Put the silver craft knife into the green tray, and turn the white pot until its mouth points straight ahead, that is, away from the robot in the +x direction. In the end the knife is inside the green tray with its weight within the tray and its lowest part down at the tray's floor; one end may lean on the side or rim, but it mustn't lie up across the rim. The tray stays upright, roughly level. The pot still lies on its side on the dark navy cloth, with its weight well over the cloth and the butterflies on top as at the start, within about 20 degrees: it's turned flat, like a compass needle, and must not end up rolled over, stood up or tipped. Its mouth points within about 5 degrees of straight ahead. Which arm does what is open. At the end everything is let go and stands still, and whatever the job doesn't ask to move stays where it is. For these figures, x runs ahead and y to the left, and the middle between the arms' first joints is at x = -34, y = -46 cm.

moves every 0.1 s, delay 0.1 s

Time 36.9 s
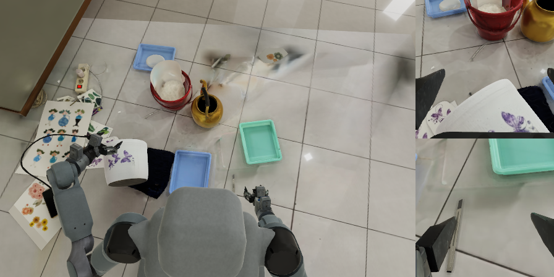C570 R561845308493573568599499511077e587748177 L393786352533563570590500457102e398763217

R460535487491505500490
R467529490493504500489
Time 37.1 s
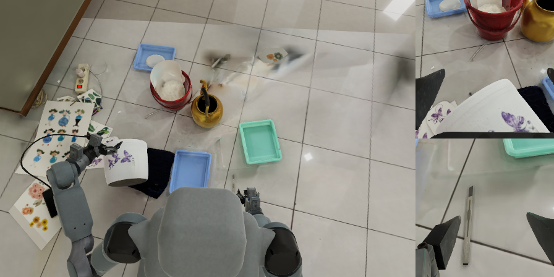C570 R553853306496577563600499507070e580753178 L393786352533563570590500457102e398763217

R472524491494503499493e487516511
R483517494495502499494e499511511
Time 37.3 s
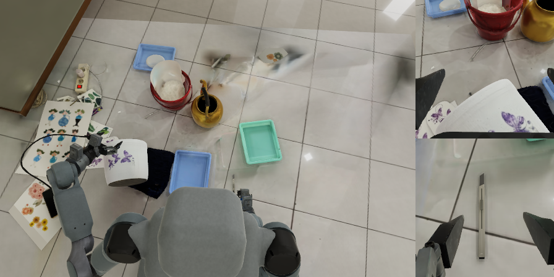C570 R547858304498580560600499504064e576757179 L393786352533563570590500457102e398763217

R487511496497501500500
R496506498
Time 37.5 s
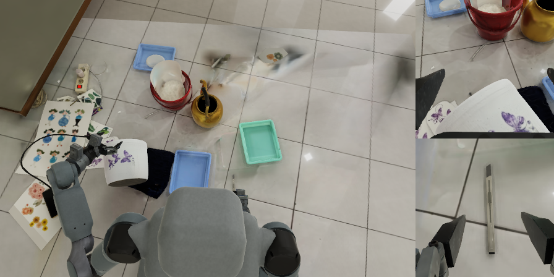C570 R544861303499582557600499503061e575759181 L393786352533563570590500457102e398763217

R498503498e503501502
Re505500502
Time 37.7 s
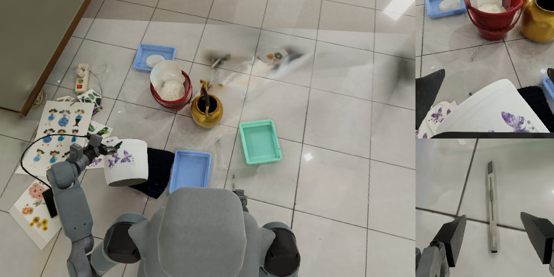C570 R543862302499582557600499503060e574759181 L393786352533563570590500457102e398763217

hold
hold
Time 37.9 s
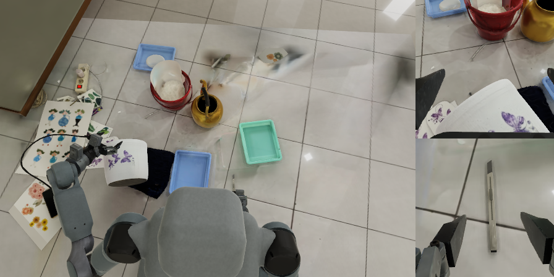C570 R543862302500582557600499503060e576759182 L393786352533563570590500457102e398763217

hold
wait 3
R500514506500501500478
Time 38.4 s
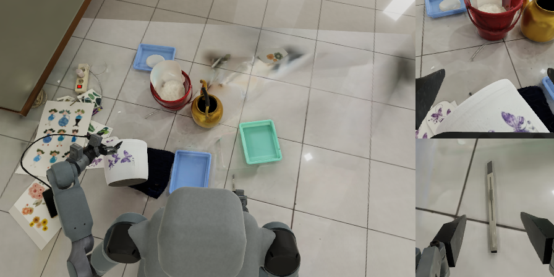C570 R543862302500582557600499503060e575760182 L393786352533563570590500457102e398763217

R500524510500501500478
R500527510500501500484e503514519
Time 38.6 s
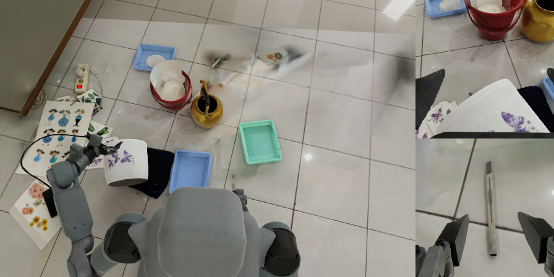C570 R543865304500582557600498502048e575761184 L393786352533563570590500457102e398763217

R500523507499501500495e507511518
R501514504
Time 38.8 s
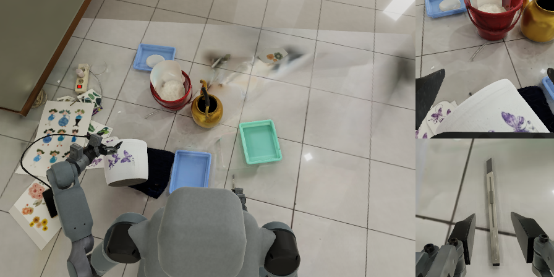C570 R543870306501582557600499501039e575764187 L393786352533563570590500457102e398763217

R500511503500500500495
R500511502500500500495
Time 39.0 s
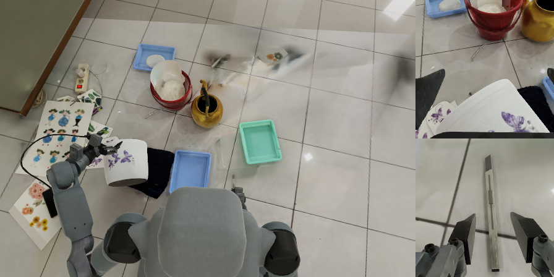C570 R543872307501582557600498501038e576765190 L393786352533563570590500457102e398763217

R499512501e506504510
R498509502e508504510
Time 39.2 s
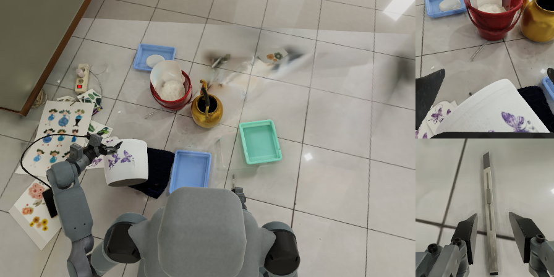C570 R544874307501582557600498501035e576766190 L393786352533563570590500457102e398763217

R500506501
R500505501
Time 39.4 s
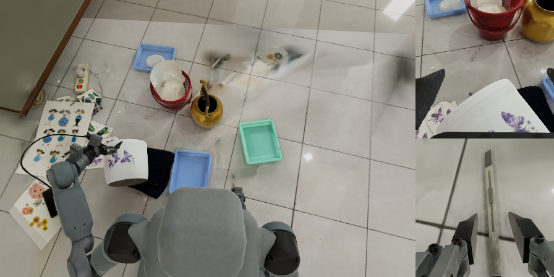C570 R543876308501582557600498501034e578767193 L393786352533563570590500457102e398763217

R500506501
R500508501
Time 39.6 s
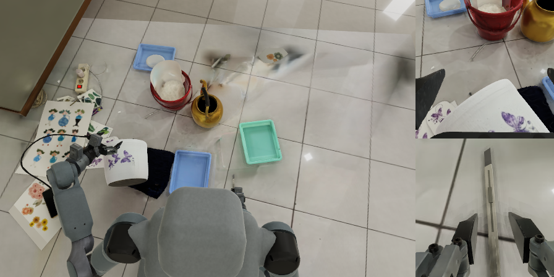C570 R544877308501583556600498501034e578767193 L393786352533563570590500457102e398763217

R498507500
R498504500500500500465e505501505
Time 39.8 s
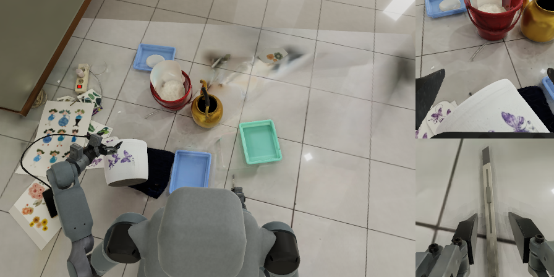C570 R544879308501583556600498501034e578767194 L393786352533563570590500457102e398763217

R498501500500500500465e506500504
R500500500500500500476
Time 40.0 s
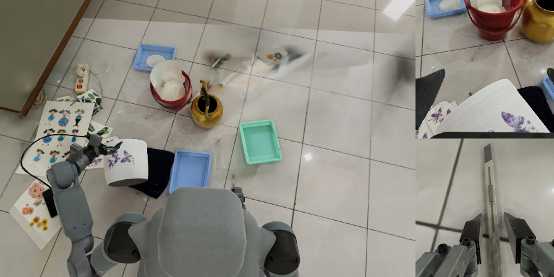C570 R543879308501583556600498500017e579768195 L393786352533563570590500457102e398763217

R499500500500500500491
R500500500500500500491
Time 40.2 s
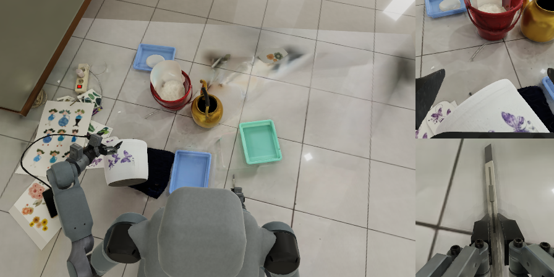C570 R543879308501582557600498500009e579768195 L393786352533563570590500457102e398763217

R500500500500500500491
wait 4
R501488502
R502477503
R504459509
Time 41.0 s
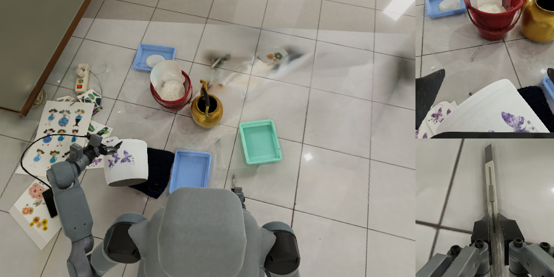C570 R544877308501583556600498501009e580767194 L393786352533563570590500457102e398763217

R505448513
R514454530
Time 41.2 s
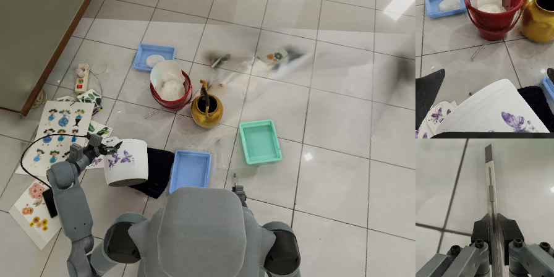C570 R544872309502583555600498501009e581766193 L393786352533563570590500457102e398763217

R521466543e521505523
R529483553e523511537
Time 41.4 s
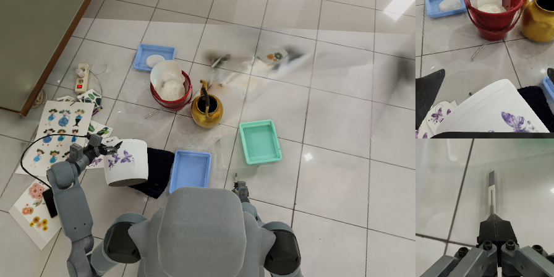C570 R547862315501583555600499500000e584765195 L393786352533563570590500457102e398763217

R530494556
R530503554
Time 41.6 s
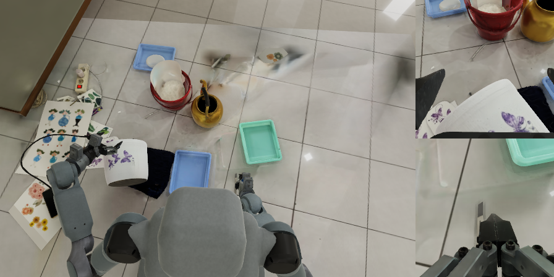C570 R553859325501583556600499501000e588768202 L393786352533563570590500457102e398763217

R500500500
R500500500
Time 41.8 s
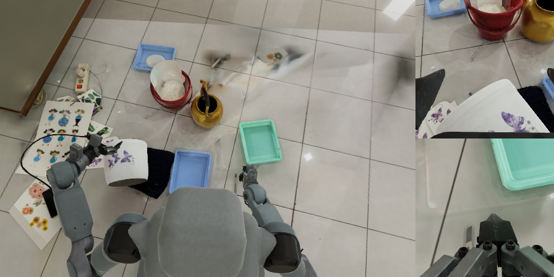C570 R558859334502582557600497500000e589770207 L393786352533563570590500457102e398763217

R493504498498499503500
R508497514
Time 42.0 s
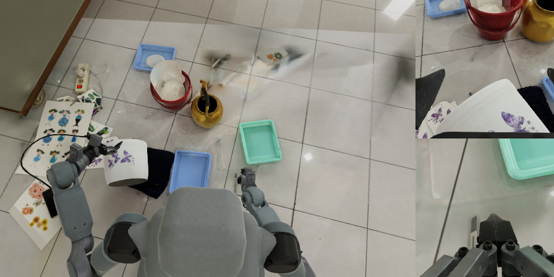C570 R556860331501583556600499501000e589769206 L393786352533563570590500457102e398763217

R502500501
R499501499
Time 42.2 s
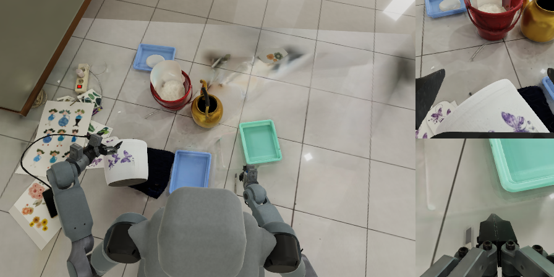C570 R557859334501582557600499500000e590770208 L393786352533563570590500457102e398763217

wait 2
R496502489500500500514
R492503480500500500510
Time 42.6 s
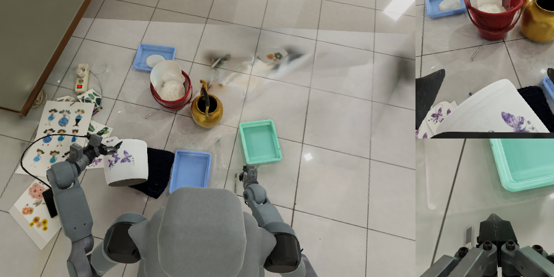C570 R557859334501582557600499500000e590770208 L393786352533563570590500457102e398763217

R485504465499501500526
R482502458500501500520e506486478
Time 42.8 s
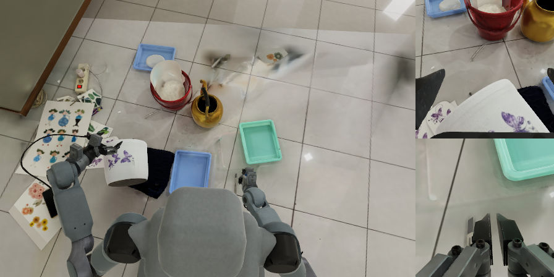C570 R556860328501583556600498500010e589768204 L393786352533563570590500457102e398763217

R479503454500501500531e508483478
R481503455500501499522
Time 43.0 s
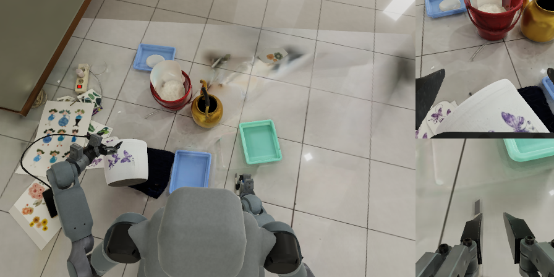C570 R552861320502583556600498498027e590766199 L393786352533563570590500457102e398763217

R482502463500501500524
R485502469500501501515
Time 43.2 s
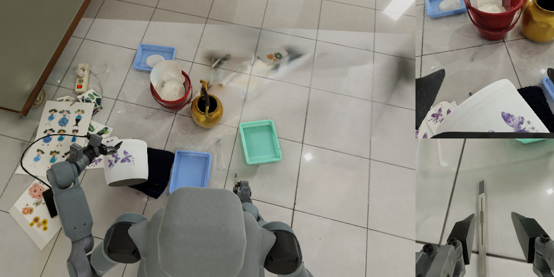C570 R549862311503583556600498498043e590763195 L393786352533563570590500457102e398763217

R491500481500501500513
R493500486500501500507
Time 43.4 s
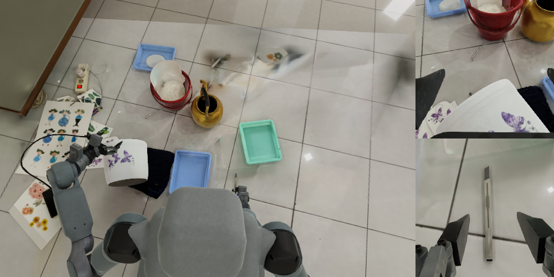C570 R547862306503583556600498497054e589761192 L393786352533563570590500457102e398763217

R496498495e503498500
R498499498e505499502
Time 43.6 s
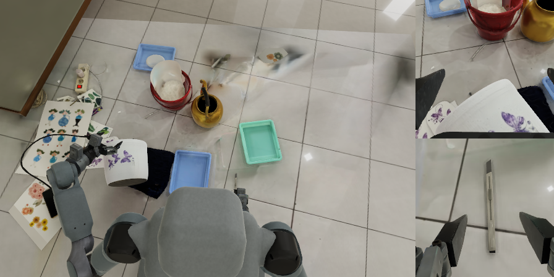C570 R545863303504583556600498496058e589760191 L393786352533563570590500457102e398763217

R500498502
R500498503
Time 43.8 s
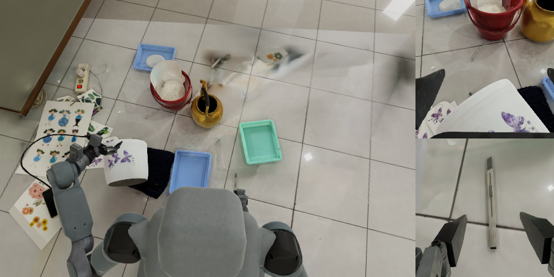C570 R545863303504583556600498497058e590760191 L393786352533563570590500457102e398763217

R500498502
R500498502
R500499501
R500499501
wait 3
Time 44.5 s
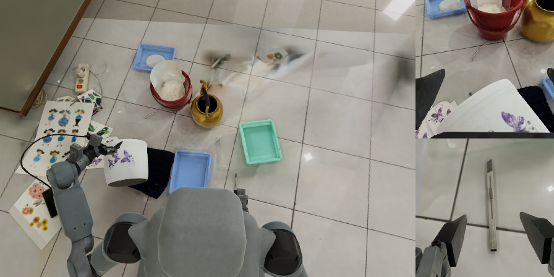C570 R545862303504582557600498496058e590760191 L393786352533563570590500457102e398763217

hold
R500514506500500500479
R500525511500500500479
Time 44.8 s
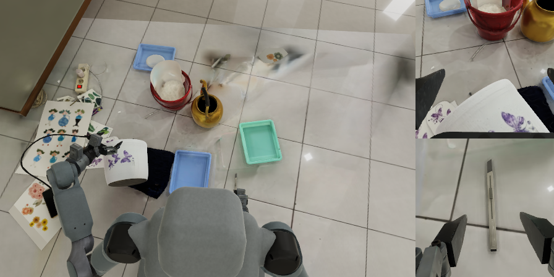C570 R545863304504582557600498496056e590761192 L393786352533563570590500457102e398763217

R502529511499501500485
R502524507499501500495
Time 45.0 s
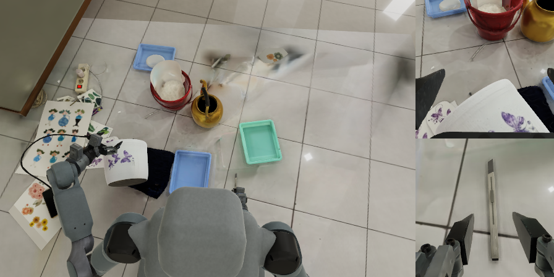C570 R545868307504582557600498496041e588763194 L393786352533563570590500457102e398763217

R501515504
R500513502500500500494
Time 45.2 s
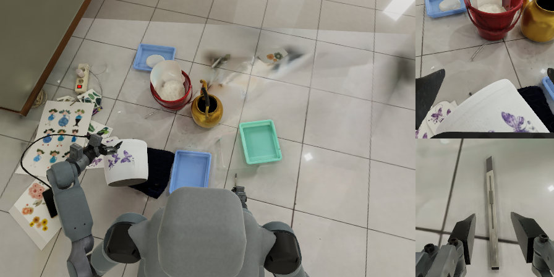C570 R546871308504582556600498495039e587765196 L393786352533563570590500457102e398763217

R499513502500500500495
R500513501
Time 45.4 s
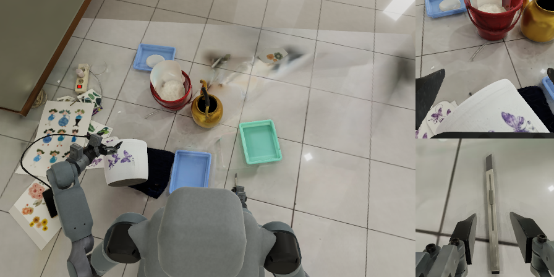C570 R546873309504582557600498495036e587766197 L393786352533563570590500457102e398763217

R500511501
R500507501
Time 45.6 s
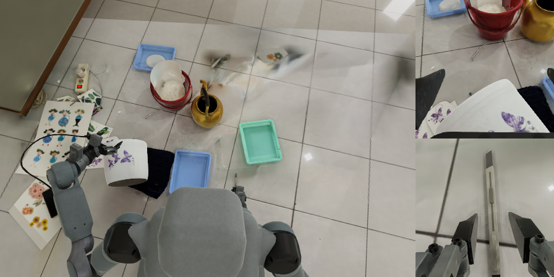C570 R546876309504582556600498495034e586767198 L393786352533563570590500457102e398763217

R499507501
R499508501
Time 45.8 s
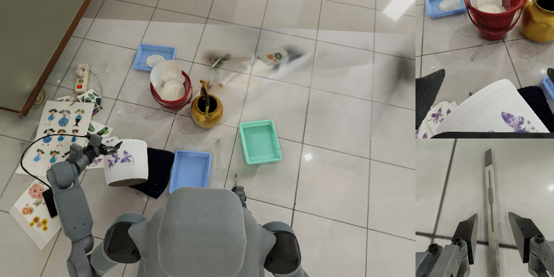C570 R546877310504582556600498495034e586767199 L393786352533563570590500457102e398763217

R499509500
R500508500
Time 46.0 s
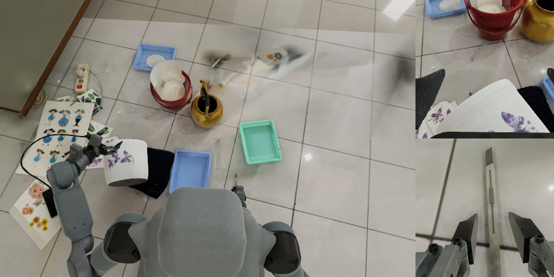C570 R546878310504582556600498495034e585768199 L393786352533563570590500457102e398763217

R500505499500500500465
R500503499500500500465
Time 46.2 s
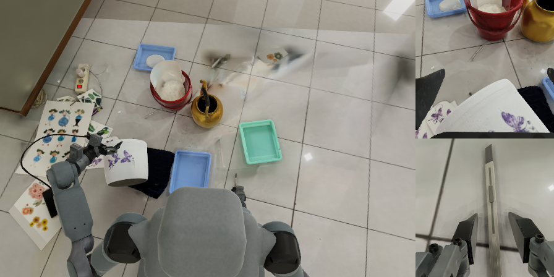C570 R546879310504582556600498495029e585768200 L393786352533563570590500457102e398763217

R499502499500500500476
R499502499499500500491
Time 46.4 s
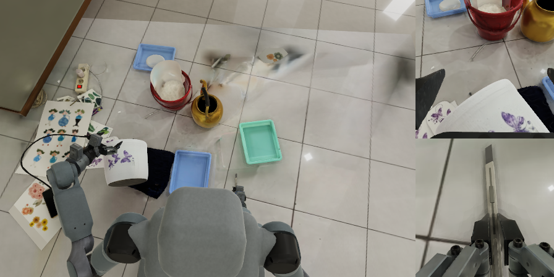C570 R546879310504582557600498495009e585768200 L393786352533563570590500457102e398763217

R499502499499499500491
R499502499500500500491
